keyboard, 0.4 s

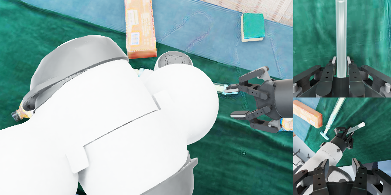R 192 733 288, -67 71 22, 28 52 -81, 47. L 58 986 341, 0 100 0, 45 0 89, 19. Camera 1007, 0 93 38, 100 0 0

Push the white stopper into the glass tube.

R> x1 L> a1 r25 z28
